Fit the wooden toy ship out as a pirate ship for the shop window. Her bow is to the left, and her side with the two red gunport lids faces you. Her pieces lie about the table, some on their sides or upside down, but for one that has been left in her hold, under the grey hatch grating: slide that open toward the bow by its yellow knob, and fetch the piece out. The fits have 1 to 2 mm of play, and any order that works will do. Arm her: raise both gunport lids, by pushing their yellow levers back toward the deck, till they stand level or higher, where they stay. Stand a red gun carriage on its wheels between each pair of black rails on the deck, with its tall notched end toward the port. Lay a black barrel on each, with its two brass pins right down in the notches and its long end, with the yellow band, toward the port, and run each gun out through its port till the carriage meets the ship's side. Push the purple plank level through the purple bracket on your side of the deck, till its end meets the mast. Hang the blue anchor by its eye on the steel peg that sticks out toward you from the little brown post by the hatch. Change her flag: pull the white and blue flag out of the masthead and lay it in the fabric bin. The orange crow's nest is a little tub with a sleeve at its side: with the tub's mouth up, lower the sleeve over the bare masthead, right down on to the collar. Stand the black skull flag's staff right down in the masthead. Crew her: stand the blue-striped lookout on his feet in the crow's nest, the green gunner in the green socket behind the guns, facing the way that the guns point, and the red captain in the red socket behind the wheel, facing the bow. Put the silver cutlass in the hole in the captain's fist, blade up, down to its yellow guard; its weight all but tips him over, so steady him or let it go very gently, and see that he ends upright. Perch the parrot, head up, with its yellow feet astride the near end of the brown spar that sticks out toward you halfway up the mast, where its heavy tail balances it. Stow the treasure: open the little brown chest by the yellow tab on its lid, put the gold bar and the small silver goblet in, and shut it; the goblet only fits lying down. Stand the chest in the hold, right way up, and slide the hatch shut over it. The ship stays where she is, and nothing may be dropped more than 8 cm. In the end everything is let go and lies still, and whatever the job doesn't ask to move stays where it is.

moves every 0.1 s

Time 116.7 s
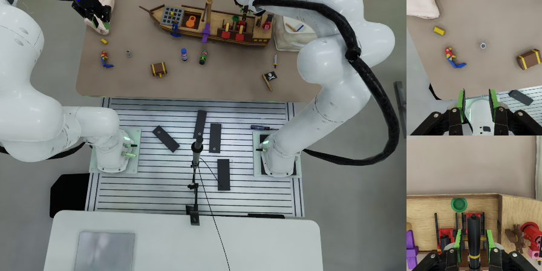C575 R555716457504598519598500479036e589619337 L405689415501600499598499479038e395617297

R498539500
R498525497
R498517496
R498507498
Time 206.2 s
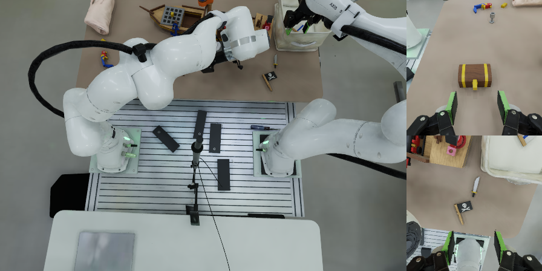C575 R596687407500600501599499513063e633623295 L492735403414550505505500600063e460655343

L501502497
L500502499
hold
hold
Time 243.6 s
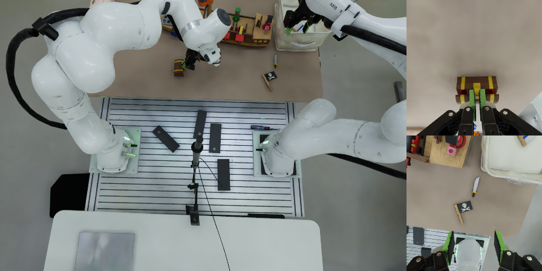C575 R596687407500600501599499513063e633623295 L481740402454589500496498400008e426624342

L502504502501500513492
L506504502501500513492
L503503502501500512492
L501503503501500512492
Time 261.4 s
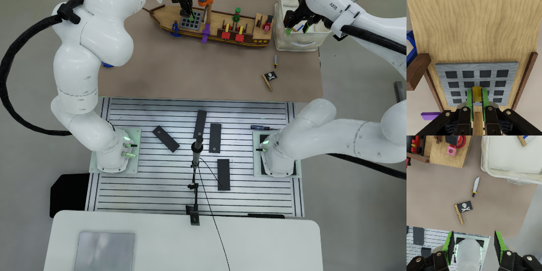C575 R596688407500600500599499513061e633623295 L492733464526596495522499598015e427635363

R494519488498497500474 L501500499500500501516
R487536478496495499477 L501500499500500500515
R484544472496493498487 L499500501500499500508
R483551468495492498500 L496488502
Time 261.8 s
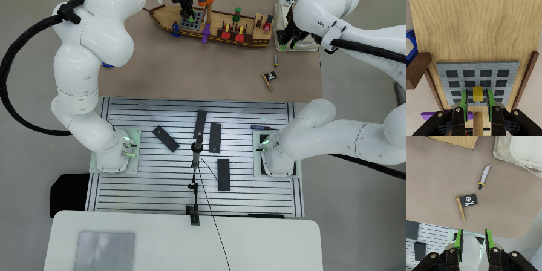C575 R590703398503600494598499522036e634624294 L492733464525597495521499598030e426635363

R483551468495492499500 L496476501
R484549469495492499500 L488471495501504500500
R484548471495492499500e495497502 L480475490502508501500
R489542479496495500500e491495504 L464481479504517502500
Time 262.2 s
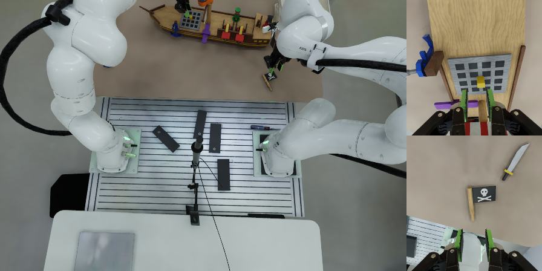C575 R584724385505599486594499533036e635624295 L487723462524597495531497595030e421630358

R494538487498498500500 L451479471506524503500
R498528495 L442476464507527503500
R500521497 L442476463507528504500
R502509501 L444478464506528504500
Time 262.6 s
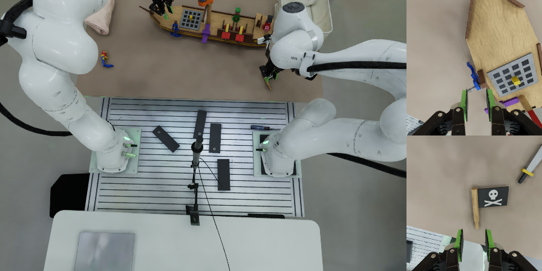C575 R582734382505599485594500534036e632623297 L467714451519598496562491578030e409620346

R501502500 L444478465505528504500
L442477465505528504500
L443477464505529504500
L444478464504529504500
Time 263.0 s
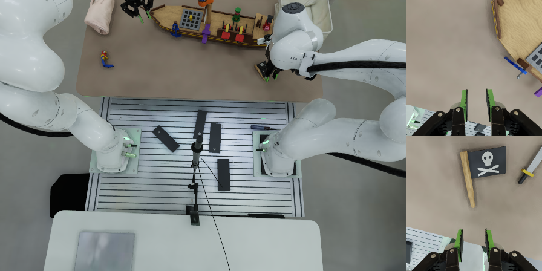C575 R583735382505599486594500534036e632623297 L440703435511599498592491539030e391614328

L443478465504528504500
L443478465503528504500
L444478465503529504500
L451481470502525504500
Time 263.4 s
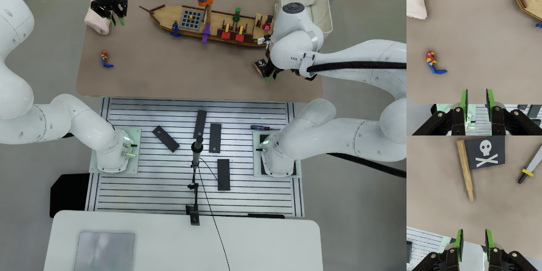C575 R583734382506599486594500534036e632623297 L417693422504600499600496498030e377616311

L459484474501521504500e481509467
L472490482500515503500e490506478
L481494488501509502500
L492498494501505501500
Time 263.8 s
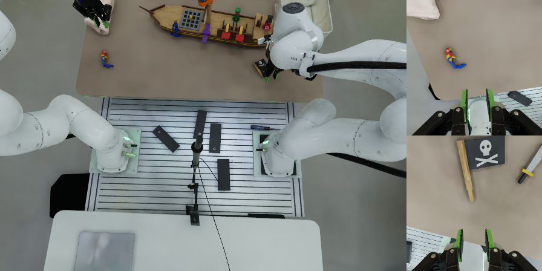C575 R583734382506599486594500534036e632623297 L406689416501600500598499479030e372618303

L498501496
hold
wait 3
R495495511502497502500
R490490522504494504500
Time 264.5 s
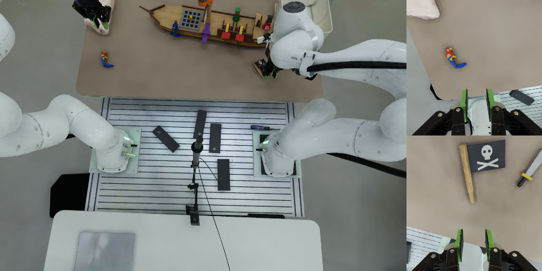C575 R582733385504599488593501537036e632622297 L405689415500600500597500478030e371619302

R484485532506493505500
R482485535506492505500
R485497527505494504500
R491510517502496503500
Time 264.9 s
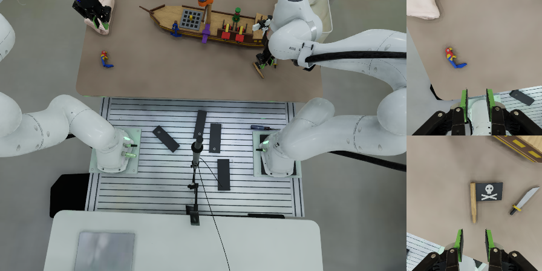C575 R576729397499600496589502546036e630621302 L405689415500600500597500478030e371619302

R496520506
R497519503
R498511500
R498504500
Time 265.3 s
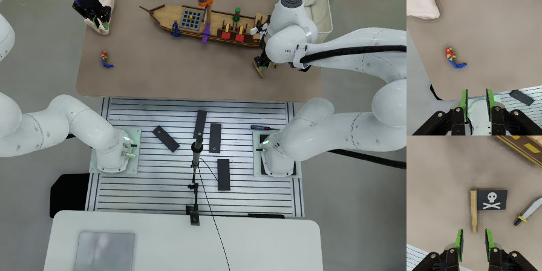C575 R575735398498600497588503547036e627620306 L405689415500600500597500478030e371619302

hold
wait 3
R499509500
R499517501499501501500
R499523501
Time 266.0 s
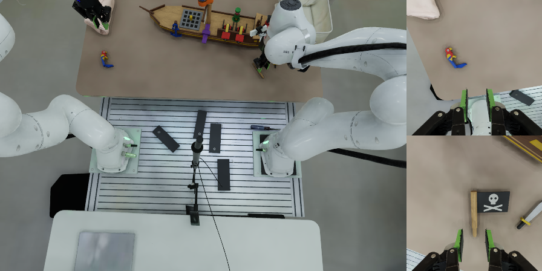C575 R575738398498600496589504546036e626619307 L405689415500600500597500478030e371619302

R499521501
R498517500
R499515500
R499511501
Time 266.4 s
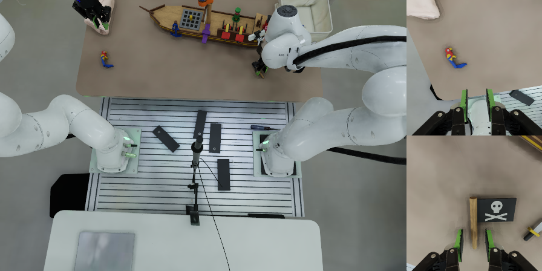C575 R575745398497600496589504546036e622618311 L405689415500600500597500478030e371619302

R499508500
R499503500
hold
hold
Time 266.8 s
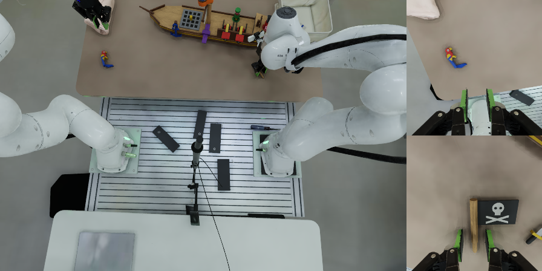C575 R575747398497600496589504546036e621618312 L405689415500600500597500478030e371619302

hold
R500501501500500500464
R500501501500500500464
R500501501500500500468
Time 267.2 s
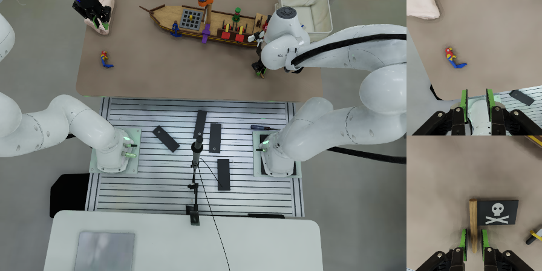C575 R575747398497600496589504546023e621618313 L405689415500600500597500478030e371619302

R500500500500500500477
R500500500500500500487
R500500500500500500491
R500488500501500500491
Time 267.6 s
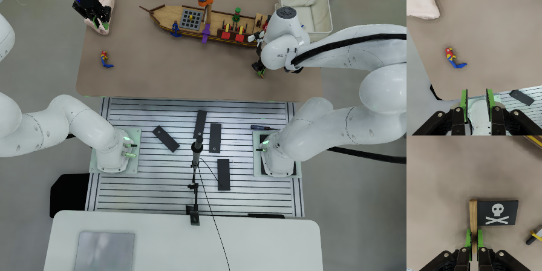C575 R575747398497600496589504546009e622618312 L405689415500600500597500478030e371619302

R499476501501500500491
R492463509507502500491
R485461517512504500491
R474456525520505500491
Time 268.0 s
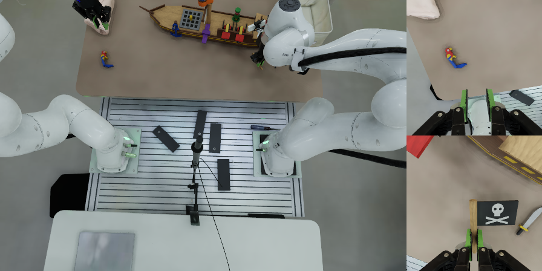C575 R569732403496600509590500543009e627620305 L405689415500600500597500478030e371619302

R470451530523507501491
R468451534526508502491
R469458534525507502491
R467466535526507503491
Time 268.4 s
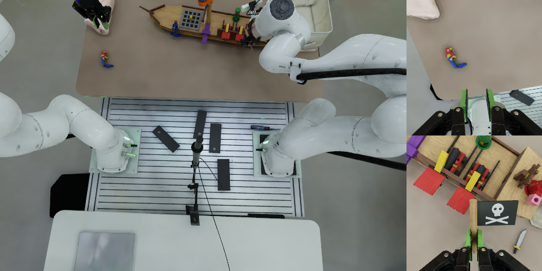C575 R557714416495592540594490534009e625620299 L405689415500600500597500478030e371619302

R467469536526507504491
R467472536526507504491
R467473536525506505491e452490503
R469474534524505505491e454493507
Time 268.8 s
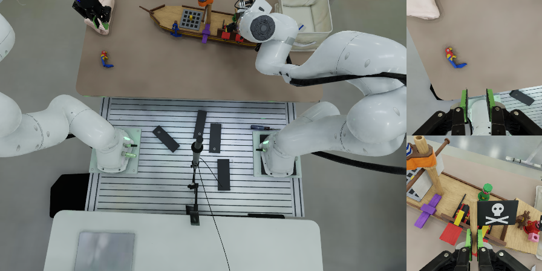C575 R541700431494568573597487519009e609616300 L405689415500600500597500478030e371619302

R481484522516503503491
R482484520515504503491
R485486515512503503491
R478481523517502504491
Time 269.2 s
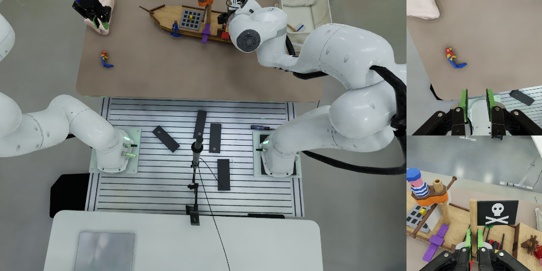C575 R534693439495551586599489512009e600615304 L405689415500600500597500478030e371619302

R486488517511501503491
R477478523517502505491
R472472528521503506491
R461462536527502508491
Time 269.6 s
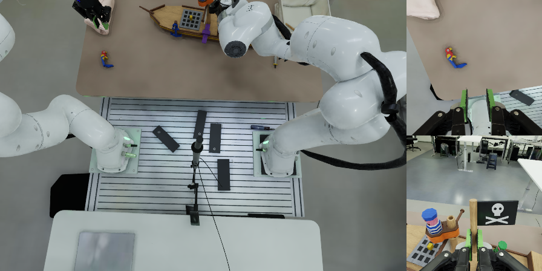C575 R523683450496526596600493506009e595615311 L405689415500600500597500478030e371619302

R467470532522501507491
R475473527519500506491
R483485517514500504491
R487498511509500503491
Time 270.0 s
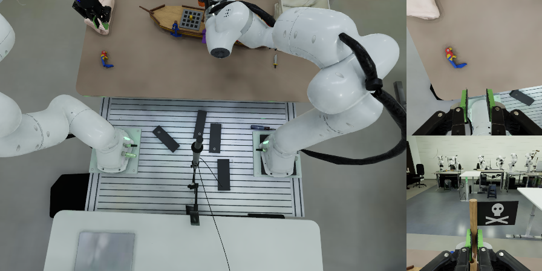C575 R514674459495503600600499505009e589616320 L405689415500600500597500478030e371619302

R494511504504500502491
R497513501
R500509499
hold
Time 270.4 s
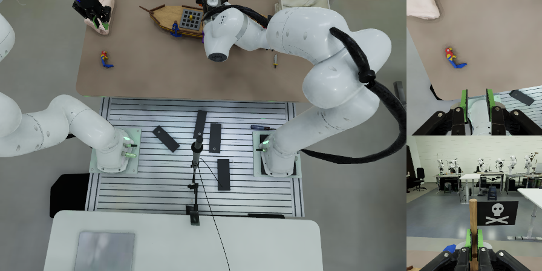C575 R513679460496500600600500504009e586617324 L405689415500600500597500478030e371619302

R500497500
hold
hold
hold
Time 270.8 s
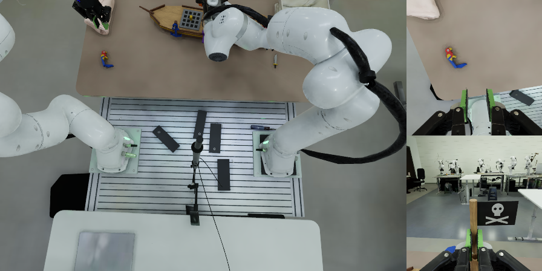C575 R513679460495499600600500505009e586617324 L405689415500600500597500478030e371619302

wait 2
R500503500500501499491
R500505501500502499491
R500507501
R499506501
R499505500
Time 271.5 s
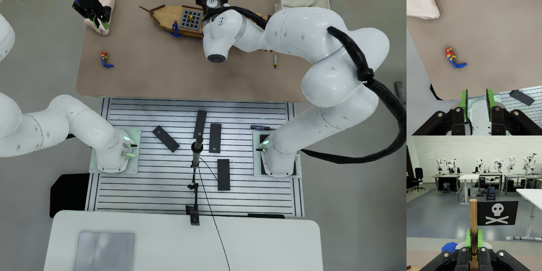C575 R513681460497499600600500503009e586617325 L405689415500600500597500478030e371619302

R500506500
R500509500
R500512501
R500507502
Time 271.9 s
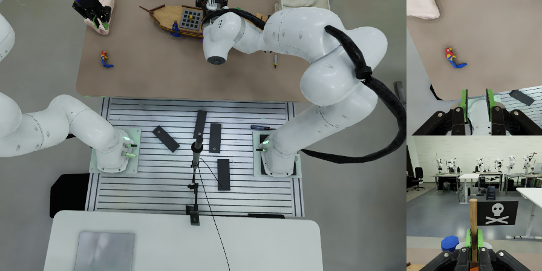C575 R513684460497500600600500503009e585617326 L405689415500600500597500478030e371619302

R500504502
R500506502
R500509502
R500508502
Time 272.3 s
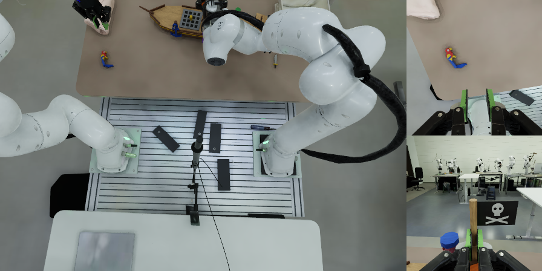C575 R513686460497499600600500503009e585617327 L405689415500600500597500478030e371619302

R500505502
R500502501
R500502502
R500502502
R500502502
R500502502
R500502502
R500502501
R500502501
R500502501
R500502501
R500502502
R500502501
R500502501500500500514
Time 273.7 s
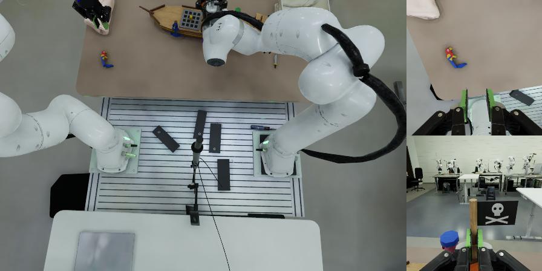C575 R513686460497499600600500503009e584618328 L405689415500600500597500478030e371619302

R500502501500500500506
R500502501500500500506
hold
R500494489
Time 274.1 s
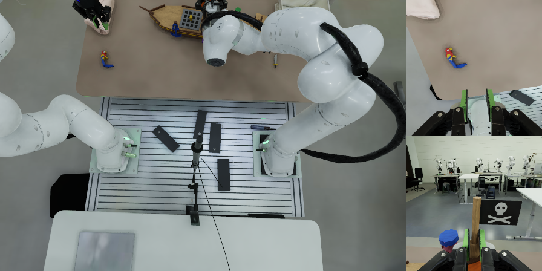C575 R513687460497499600600500503016e585617327 L405689415500600500597500478030e371619302

R501490478
R504488468499501500500
R508491469498502501500
R519506474493505502500
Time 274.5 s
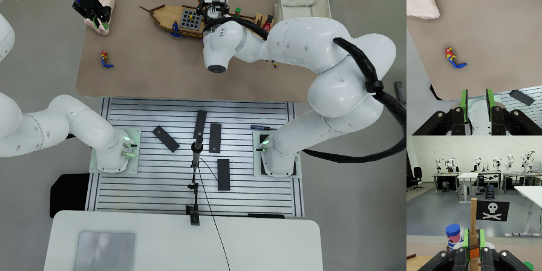C575 R514683450498500600600501502015e588616319 L405689415500600500597500478030e371619302

R529517476490507503500
R540525473487510505500
R544526470486511506500
R546528467486513505500
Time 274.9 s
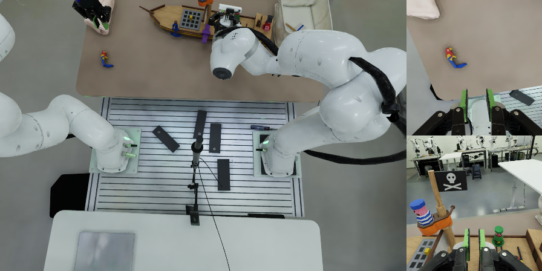C575 R531694438512521597599508486015e594615308 L405689415500600500597500478030e371619302

R545527468487514504500
R544528467488515503500
R545527468489516503500
R545527467490517503500
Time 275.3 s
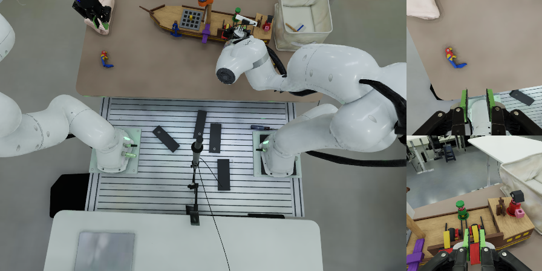C575 R550706425531538587592510462015e599615299 L405689415500600500597500478030e371619302

R545528467491517502500
R544527468492517501500
R545527468493518500500
R544527468494519499500
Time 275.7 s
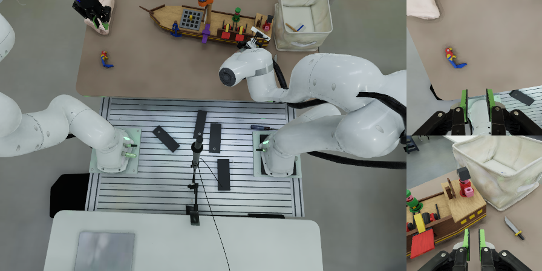C575 R568718412552548571579506439015e602616296 L405689415500600500597500478030e371619302

R543527468495519499500
R538525471497516498500
R533521475498514498500
R526521486499510498500
